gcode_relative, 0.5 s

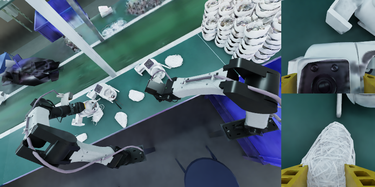R 291 13 45, 46 11 -88, 32 -95 4, 38. L 338 528 128, 39 -15 -91, -14 -99 10, 69. Camera 6 6 719, 43 18 -89, -22 -93 -29

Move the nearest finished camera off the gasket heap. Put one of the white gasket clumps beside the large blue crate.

T1 G91 G1 X-5.8 Y-70.7 Z-2.6 A0.2 B-0.2 C0.0 S0.0
T2 G91 G1 X21.0 Y40.2 Z14.7 A2.7 B-1.2 C2.5 S29.1
